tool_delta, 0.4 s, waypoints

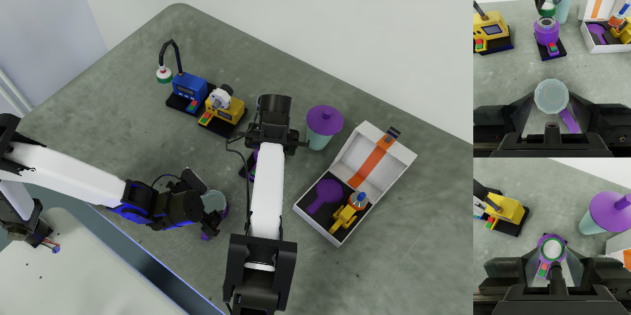R 89 717 464, 10 84 53, 98 1 -19, 45. L -60 774 318, 51 73 46, 67 -1 -74, 66. Camera 821, 0 87 50, 100 0 0

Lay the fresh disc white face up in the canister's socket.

R500499506499498500489 L500498501502500499490
